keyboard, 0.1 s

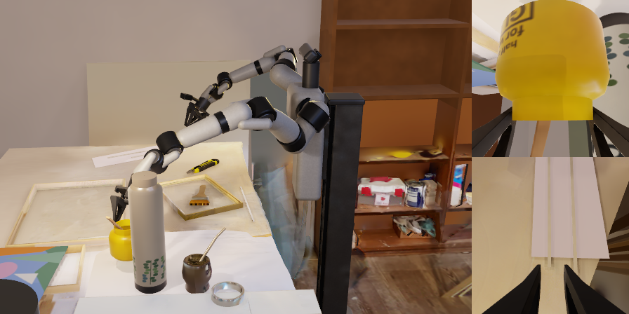R -211 702 2341, -58 73 -35, -51 0 86, 20. L -289 673 1324, -21 70 -68, 95 -1 -30, 65. Base. Camera 810, 0 34 94, 100 0 0

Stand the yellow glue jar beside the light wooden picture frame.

R> z2 L> d1 w8 e1 x19
